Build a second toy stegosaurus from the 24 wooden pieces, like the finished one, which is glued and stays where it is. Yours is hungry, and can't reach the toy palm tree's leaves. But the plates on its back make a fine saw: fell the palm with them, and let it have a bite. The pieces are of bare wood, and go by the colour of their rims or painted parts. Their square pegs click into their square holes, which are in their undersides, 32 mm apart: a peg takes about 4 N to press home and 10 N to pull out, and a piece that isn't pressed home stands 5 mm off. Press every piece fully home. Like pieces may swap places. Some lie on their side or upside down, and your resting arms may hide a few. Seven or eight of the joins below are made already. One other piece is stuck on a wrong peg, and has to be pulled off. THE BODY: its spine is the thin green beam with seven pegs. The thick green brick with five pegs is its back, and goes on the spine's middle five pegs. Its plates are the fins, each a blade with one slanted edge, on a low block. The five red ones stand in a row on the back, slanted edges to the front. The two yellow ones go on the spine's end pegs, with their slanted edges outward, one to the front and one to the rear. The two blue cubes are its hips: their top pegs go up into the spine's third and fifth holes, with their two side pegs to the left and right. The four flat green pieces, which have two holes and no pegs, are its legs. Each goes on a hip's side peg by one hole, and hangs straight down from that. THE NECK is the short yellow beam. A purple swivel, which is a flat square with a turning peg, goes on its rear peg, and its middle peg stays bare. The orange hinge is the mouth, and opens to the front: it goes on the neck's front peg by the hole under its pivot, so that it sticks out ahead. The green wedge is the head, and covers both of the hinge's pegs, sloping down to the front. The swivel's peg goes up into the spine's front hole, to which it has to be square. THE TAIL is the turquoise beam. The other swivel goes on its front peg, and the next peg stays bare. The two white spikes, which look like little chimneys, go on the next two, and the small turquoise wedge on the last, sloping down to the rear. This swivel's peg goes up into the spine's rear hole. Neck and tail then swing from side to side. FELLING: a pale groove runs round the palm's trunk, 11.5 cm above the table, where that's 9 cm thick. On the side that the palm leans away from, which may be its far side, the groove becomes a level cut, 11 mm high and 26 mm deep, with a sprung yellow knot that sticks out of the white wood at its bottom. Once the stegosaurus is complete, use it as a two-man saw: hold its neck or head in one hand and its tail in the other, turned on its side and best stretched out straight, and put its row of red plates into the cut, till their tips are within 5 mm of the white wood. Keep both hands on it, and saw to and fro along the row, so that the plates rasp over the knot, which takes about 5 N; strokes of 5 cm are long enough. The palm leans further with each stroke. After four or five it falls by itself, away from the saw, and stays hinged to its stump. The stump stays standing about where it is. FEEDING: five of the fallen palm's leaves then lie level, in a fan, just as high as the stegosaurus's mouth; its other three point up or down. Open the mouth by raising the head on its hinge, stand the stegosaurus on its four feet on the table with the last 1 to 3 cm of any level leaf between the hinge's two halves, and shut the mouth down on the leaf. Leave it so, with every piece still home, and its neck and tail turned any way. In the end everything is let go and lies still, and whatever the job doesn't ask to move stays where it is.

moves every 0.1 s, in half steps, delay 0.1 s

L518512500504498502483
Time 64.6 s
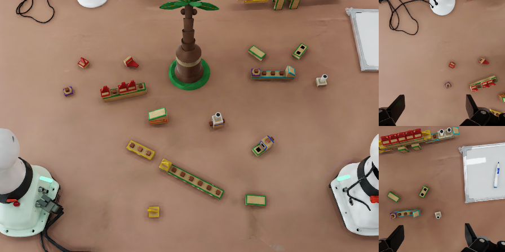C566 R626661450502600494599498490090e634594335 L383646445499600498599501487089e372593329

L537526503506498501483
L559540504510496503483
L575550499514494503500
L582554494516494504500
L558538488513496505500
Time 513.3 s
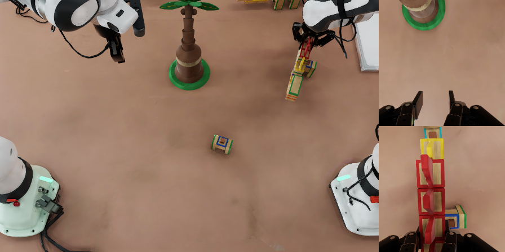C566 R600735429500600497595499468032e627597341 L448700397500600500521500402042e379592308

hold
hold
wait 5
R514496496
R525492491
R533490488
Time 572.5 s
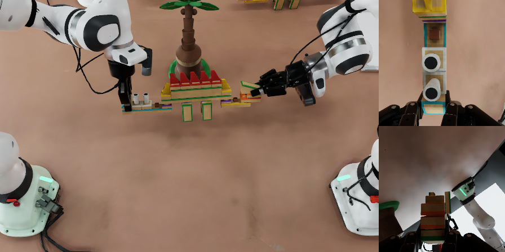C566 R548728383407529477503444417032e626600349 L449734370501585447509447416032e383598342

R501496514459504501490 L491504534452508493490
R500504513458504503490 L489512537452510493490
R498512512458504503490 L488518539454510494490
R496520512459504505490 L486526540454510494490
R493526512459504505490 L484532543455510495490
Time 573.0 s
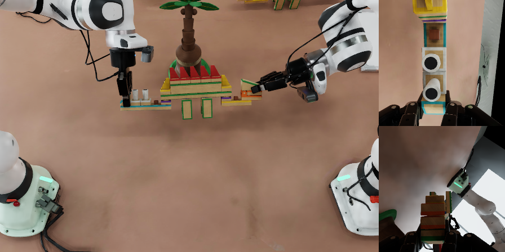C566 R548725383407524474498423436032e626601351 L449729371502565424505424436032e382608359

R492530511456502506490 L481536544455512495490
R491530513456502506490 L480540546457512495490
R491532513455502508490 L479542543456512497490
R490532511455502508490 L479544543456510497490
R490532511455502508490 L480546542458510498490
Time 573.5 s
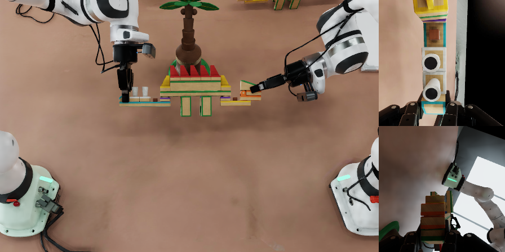C566 R547727383406518472496410456032e626604357 L449728373500544410501410456032e382620373

R491534509455502508490 L479550539458510498490
R491534509457500509490 L480552537459510501490
R494534508457500509490 L482554534458510503490
R494536508457500509490 L484556530460508504490
R495536509457500509490 L486556527460506504490
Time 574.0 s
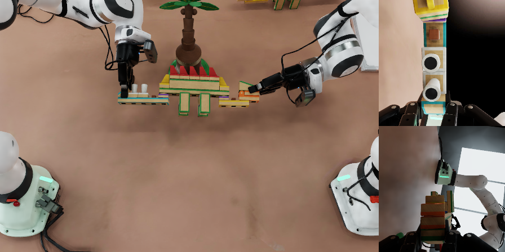C566 R546730383405509471496402481032e626610365 L447727375498519402499402481032e383637384

R496532507466500509490 L486554522466504505490
R498528508473498508490 L487552520473502504490
R498524508485498508490 L488548519482502504490
R499518506489498508490 L489542517489500503490
R497514505494498508490 L490540515494500503490
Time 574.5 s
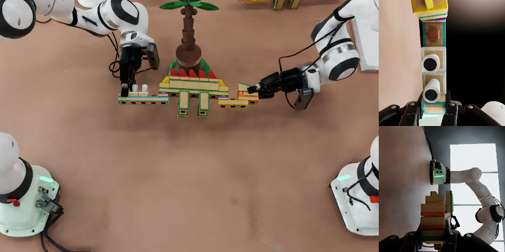C566 R546733384404504471497400498032e626615370 L447729376495502400498400498032e384651390

R498512504495498509490 L489538512
R496512503496498507490 L490538511
R497514501496498507490 L489538508
R499516497497498505490 L491532504
R500512496 L492524503
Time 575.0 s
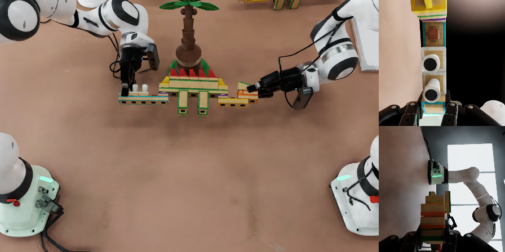C566 R546733385404501470499400500032e626617373 L447733378496500400500400500032e385654390

R500506496 L492512503
R498500495 L492504503
R498494495 L492500503
R498492495 L492498503
R499494493 L493500501
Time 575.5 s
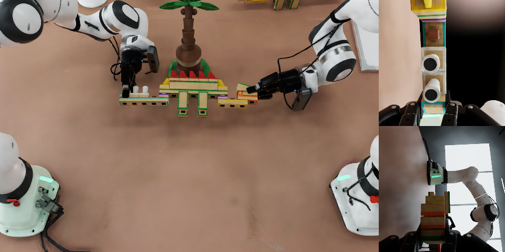C566 R546735385405499470500400502032e626620375 L447734378497498400500400502032e385658391

R499494493 L493500501
R498494495 L494500499
R500494496 L494500499
R502496496 L495498497
R504496497 L496498498
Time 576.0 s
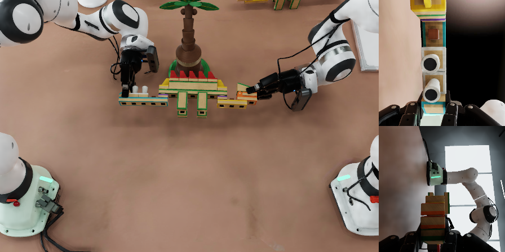C566 R545735384405499470501400500032e626620375 L446735378496499400500400501032e385658391

R504496497 L496498498
R504496497 L497498496
R504496497 L497498496
R504496497 L497498496
R504496497
R504496497 L497498496
R504496497 L497498496
R504496497
R504496502 L497498501
R503496506 L499498506502502496490
R505496516 L499498515
R506496528 L499498527
R504496536 L499498531
R504498540 L499502536
R505500537 L499508531
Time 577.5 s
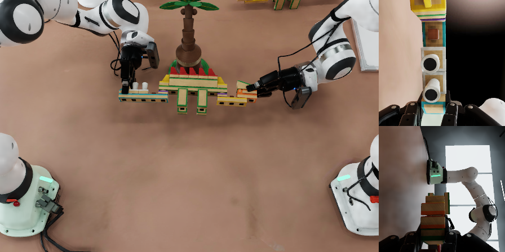C566 R545734388405499470501400498032e627620375 L446733382495502400499400498032e386658391

R505502534 L499512527
R505504530 L500514522
R505506530494500499490 L500514522
R505506530494500499490 L500512522
R505506534494502499490 L500512525
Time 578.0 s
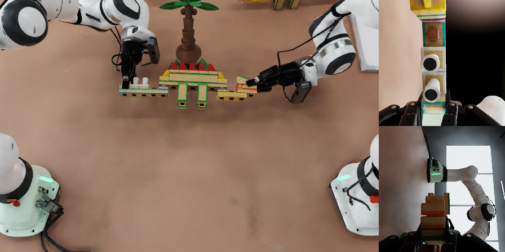C566 R546733391405500470501400498032e627620375 L446733386495502400499400498032e387661391

R505508530494502499490 L498510521
R504508531494502499490 L500510522
R504510531 L500510522
R504510531 L499508520
R504510531 L499510520
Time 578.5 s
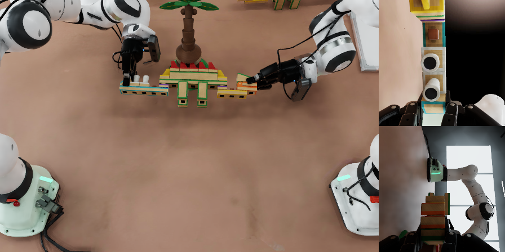C566 R546733393405500470501400498032e627620375 L446733389494501400499400499032e388664391

R504510527 L500510513
R503510520 L497508510
R503510520 L499508506
R504510518493502501490 L499508506
R504510518 L497508505
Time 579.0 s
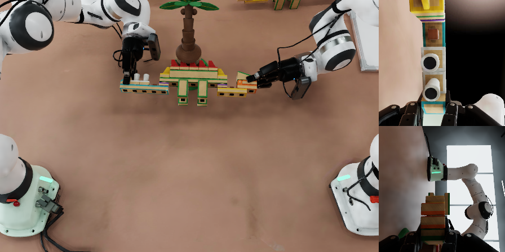C566 R546733394405500470501400498032e628620376 L446733390494501400499400499032e389666391

R504510518 L497508505
R504510518 L497508505
R504510518 L497508505
R504510518 L497508505
R504508518 L497508505
R504508518 L497508505
R504508518 L497508505
R504508518 L497508505
R505510521 L501510507
R508512523 L503512511
R495514527 L489514512
R481516528 L475516514
R461514527 L455514512
R443514526 L438512510
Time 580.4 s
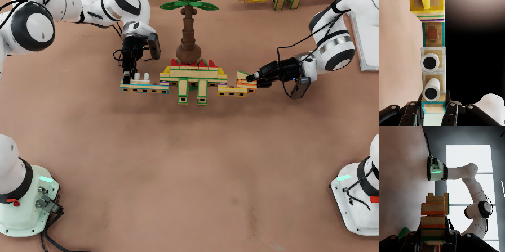C566 R545733395405499469501400498032e627621376 L446734391495502400500400498032e388667392

R431514524 L425508510495498497490
R422516527495504497490 L418506506496498495490
R422516527495506497490 L416504501496498495490
R428516525495506497490 L422502497496498495490
R444516525495506497490 L438498494
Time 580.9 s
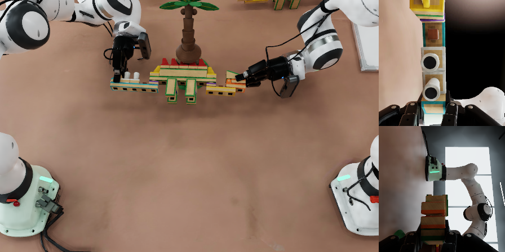C566 R536733395405499468502400498032e624623377 L436736393495501400500400499032e385666392

R457516525493506496490 L449496494
R475516525493506496490 L468496492
R490516524493508496490 L482498491
R508516524495508497490 L500498491
R522516523495508497490 L514500491
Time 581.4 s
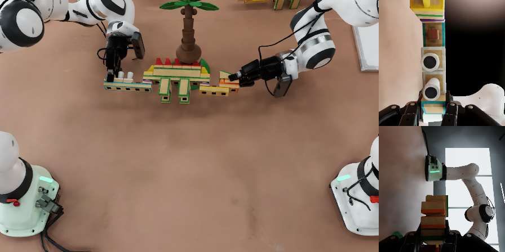C566 R531733396406499467502400498032e622624377 L432735393496500400500400500032e382665393

R539516521495508497490 L532500490
R554514517495506497490 L549500492
R567510510494506499490 L562500494
R575508508494506499490 L571500499
R573506507496506500490 L568502500497494496490
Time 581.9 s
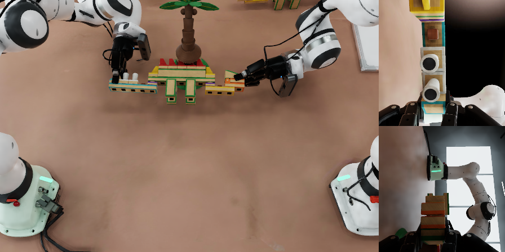C566 R537735397405500468501400499032e624624378 L438735392492501400500400499032e386665392

R568504509 L563506501495494497490
R554502508 L550508504495492497490
R545502505 L540508505492490498490
R527500505 L521504507492490498490
R512500504 L508502506492490498490
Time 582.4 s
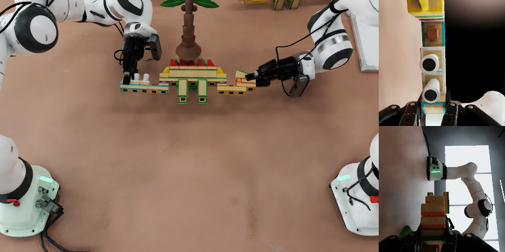C566 R546735397405498469502400500032e628624378 L446735391491503400500400497032e391668391

R493500505 L489502508492490498490
R478500507 L476500508492490498490
R461500509 L457500509492490498490
R444502511 L440500507492492498490
R433506516498504495490 L428500503492494498490
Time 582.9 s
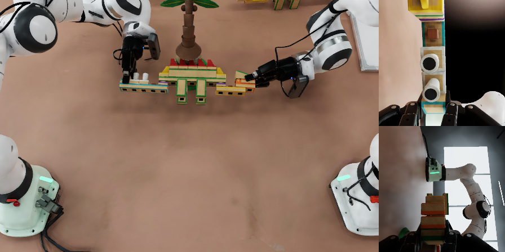C566 R544734396405498468503400500032e628624378 L445735392493503400500400497032e389668391

R426508520498506495490 L420502501495496497490
R427508523498506495490 L423500500497496496490
R433510524496506495490 L427498497
R447512524496506495490 L441496496
R456512527493508496490 L450498492
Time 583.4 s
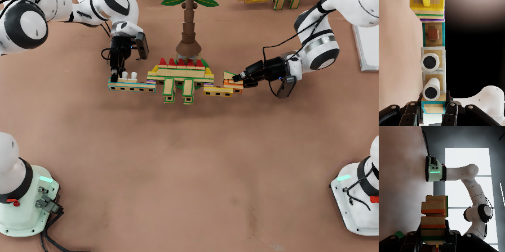C566 R533733395406499467502400498032e624624378 L434735394495500400501400500032e383666393

R475514525493508496490 L469500490
R490516524493508496490 L482502491
R508516523495508497490 L501504489
R522516523495508497490 L516504491
R541516521495508497490 L534504491
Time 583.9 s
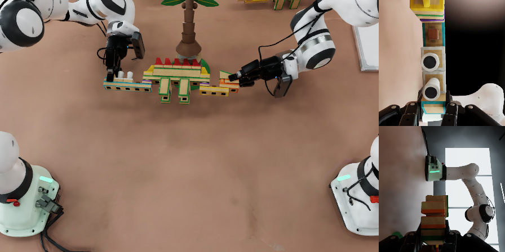C566 R531733396406499467502400498032e623624378 L432735393495499400501400500032e382665393

R556514518495506497490 L550504490
R569512511494506499490 L564504495
R575508508494506499490 L572502497
R572506509496506500490 L568502500497494496490
R566504508 L563506501495494497490
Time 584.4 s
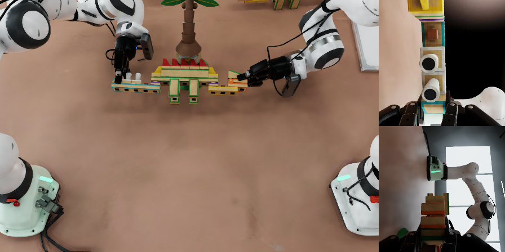C566 R541735397405499468501400499032e626624378 L441734391492503400500400497032e387665392

R553502507 L548508503493492496490
R545502505 L540506505493490496490
R527500505 L521504507492490498490
R511500506 L508502506492490498490
R492500507 L489502508492492498490
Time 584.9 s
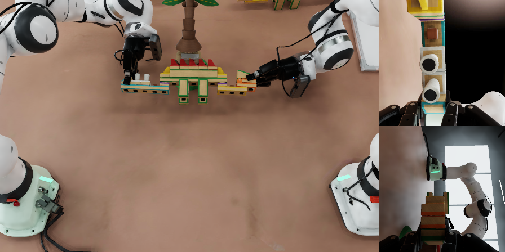C566 R546735397405498469502400499032e628624378 L446735391492504400499400496032e391668391

R478500507 L476502508492492498490
R461500509 L457502509492492498490
R444502511 L442502508492492498490
R437506517498504495490 L432502505492494498490
R436508518498504495490 L432502500495494497490
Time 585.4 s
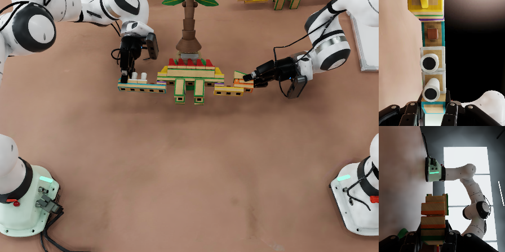C566 R542734396405498468503400499032e627624378 L443735392493502400500400498032e389668392

R440508523498506495490 L436502498496496495490
R457510522496506495490 L452500497
R465512524496508495490 L459498496
R469512524496508495490 L463498494
R466512525493508496490 L461498493
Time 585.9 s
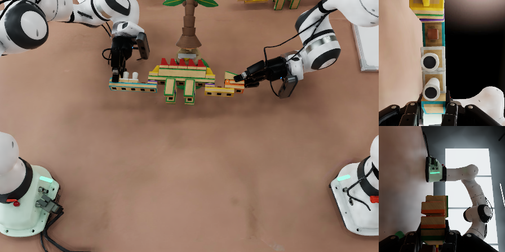C566 R536734395406498467502400498032e624624378 L436735393495500400500400500032e384667393

R464512526495508497490 L456500493
R464512526495508497490 L458500494
R464512526495508497490 L458500494
R464514526493508496490 L458502494
R471514525493508496490 L465500493
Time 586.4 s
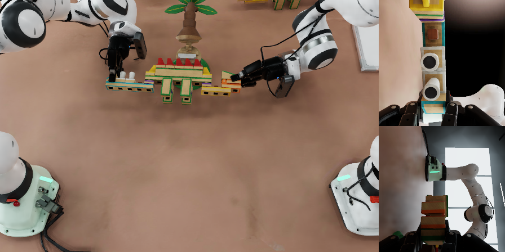C566 R533733395406498467503400498032e623624378 L433735393495500400500400500032e383666393

R476516524493508496490 L470500493
R481516524495508497490 L474500493
R483516523495508497490 L477502492
R483516523495508497490 L479502493
R483516523495508497490 L479502493
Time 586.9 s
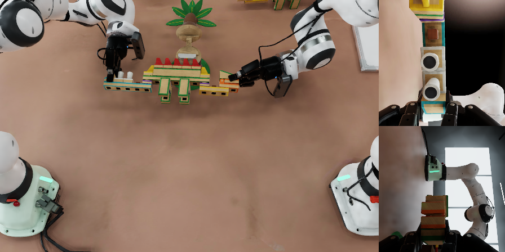C566 R531733395406498467502400498032e623624378 L432735393495499400500400501032e382665393

R485516524495508497490 L479502493
R485516524495508497490 L479502493
R485516524495508497490 L479502493
R485516524495508497490 L479502493
R483516523495508497490 L479502493
R485516524495508497490 L479502493
R485516524495508497490 L479502493
R484516521495508497490 L478502491
R484516517495508497490 L478500486
R483514507495508497490 L478500477
R484512496496508495490 L478498468
R483512484496508495490 L479498459
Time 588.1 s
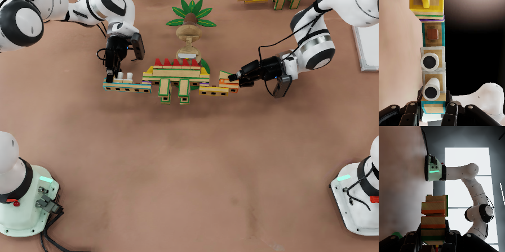C566 R531733395406498467503400498032e623624378 L432735392495499400500400501032e381664393

R484510474496508495490 L480498451
R486508466500508496490 L481498447506498497490
R488504462505508496490 L482498443509498496490
R489498460516506495490 L484498440521498495490
R492492460528506494490 L486498441531498494490
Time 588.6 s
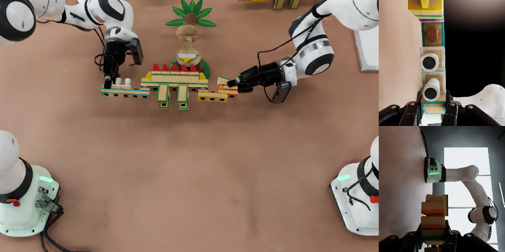C566 R530734390405498467503400498032e622623377 L431735386495501400501400499032e379656391

R494486468536506492490 L489496449540498494490
R495482475540506492490 L490492459544500494490
R497480485541506490490 L493492467544500494490
R500480491541506490490 L494494472546500495490
R502482492540506492490 L497500476544500494490
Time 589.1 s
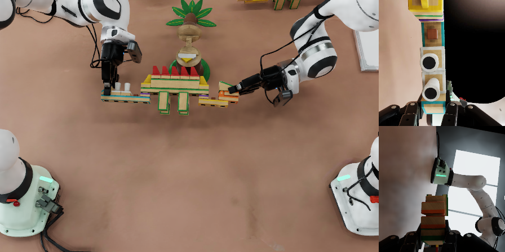C566 R531733385405505468503403476032e622618372 L431735381495523403500403477032e377638386

R504484493542506493490 L498502478544500494490
R506486494542508493490 L500504479544500494490
R506486494542508493490 L501506480546498495490
R506486494542506493490 L503506481546498495490
R506486494541506495490 L502504483546498495490
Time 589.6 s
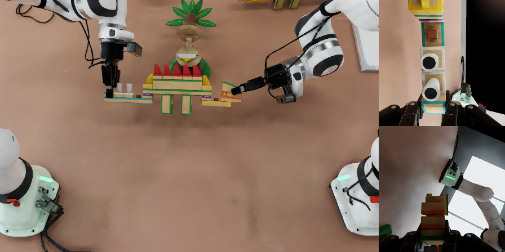C566 R533731384405514471502413451032e622611365 L434735380496547412498412453032e377622376

R506486494541506495490 L502504483546498495490
R508486493541506495490 L503504486548498496490
R508492493542506493490 L505508487548498496490
R508496493542506493490 L505512487548498496490
R508500493542508493490 L505516487545496497490
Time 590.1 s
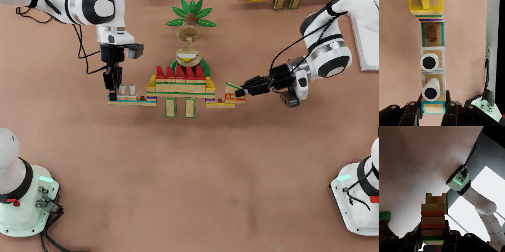C566 R536730382406521475503429430032e623606359 L437737380496569428496428431032e378609363

R508502493541508495490 L504518488545496497490
R509504496541506495490 L506518489545494497490
R511504497543506496490 L507518490545492497490
R510506498543506496490 L506518492546492499490
R510506498543508496490 L506518492546490499490
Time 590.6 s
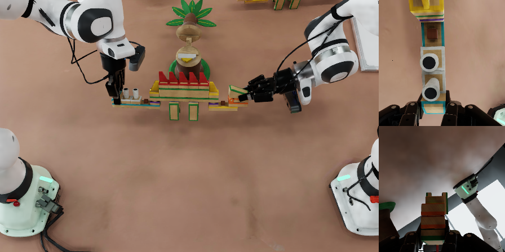C566 R539733381406527482503452412032e623603354 L440741380497587451493451413032e380601349

R508508497541508495490 L506516494546490499490
R506508497541508495490 L503516495547490500490
R505508496541506495490 L501516498547490500490
R502508496541506495490 L499516502547490500490
R500508496541506495490 L497514505549492501490
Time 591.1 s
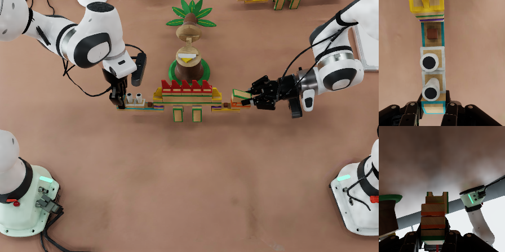C566 R541736379405530489503474403032e623602353 L442745379499596472494472404032e382597339

R499508497541508495490 L496514507550492499490
R497512496534508495490 L494516506541492499490
R496514498528506494490 L494516503533490497490
R497510501518506496490 L492510503522490498490
R495514504509506496490 L492510503514490496490
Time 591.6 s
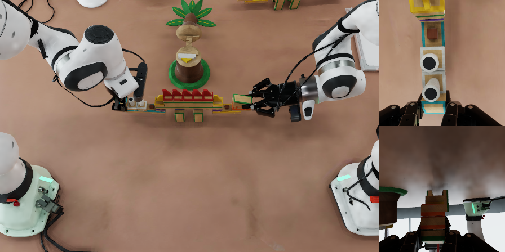C566 R542738378405532497502497400032e622602352 L443749380498600496493495400032e384596334

R494518506503508495490 L491512504508490497490
R494522506500508496490 L491516504506490497490
R495526504500508496490 L491518500504490497490
R497528505498508495490 L491522495500490496490
R497528505497508496490 L492522494497490496490
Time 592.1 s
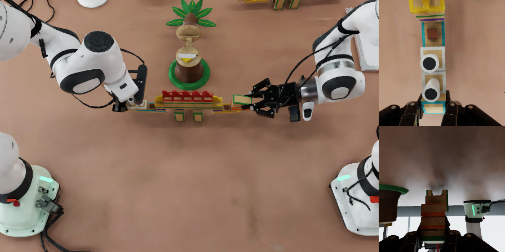C566 R542739378405532498503501400032e622603353 L443750381498600501493501400032e384596335

R496526507497508496490 L492522494497490496490
R497524510497508496490 L491520495497488496490
R497522510497508496490 L493516496497488496490
R496520512497508496490 L492514498497488496490
R496520512497508496490 L492514498497490496490
